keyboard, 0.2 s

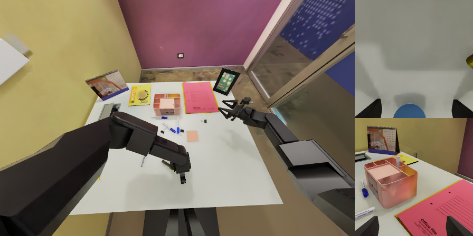R 258 462 349, -82 7 57, 57 0 82, 59. L 7 647 89, -6 95 32, -99 -1 -16, 63. Base. Camera 661, 0 87 50, 100 0 0

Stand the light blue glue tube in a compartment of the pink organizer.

L> d2 f1 w5 i1 B 0 0 0.1
